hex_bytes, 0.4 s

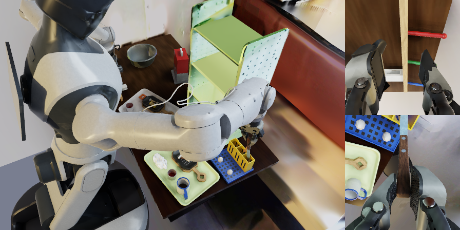R 292 834 588, 13 99 1, 84 -11 -53, 15. L -357 987 1178, -6 99 13, -91 0 -42, 35. Camera 1077, 0 76 65, 100 0 0

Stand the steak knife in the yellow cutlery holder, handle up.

8108088A4800800800FFF800800800800800800B7B
